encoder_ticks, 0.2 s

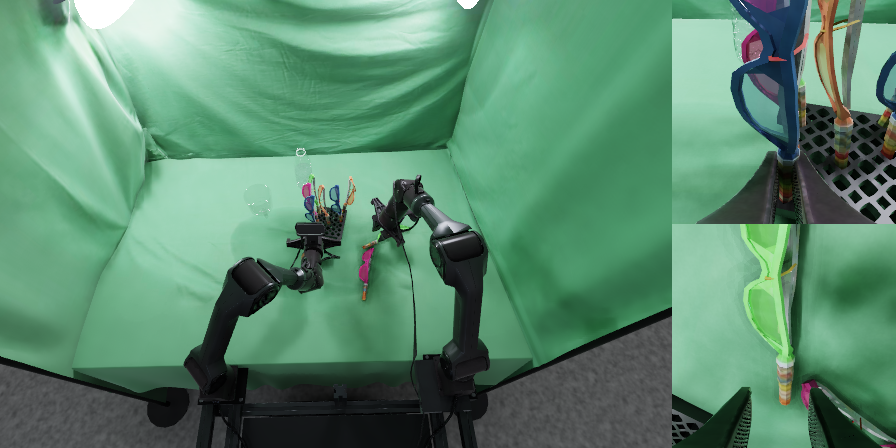R joints 13 120 -88 16 60 70, 394 -148 60, -2 25 -97, -90 -42 -9, 28. L joints -47 128 -58 -57 -56 20, 432 52 45, 94 0 -35, 0 -100 1, 9. Camera -170 -18 1026, 53 0 -85, -2 -100 -2
2193,3408,1051,2235,2736,2842,28,1516,3506,1387,1404,1408,2279,9

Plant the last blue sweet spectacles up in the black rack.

2193,3408,1051,2235,2736,2842,28,1518,3495,1387,1392,1452,2309,0
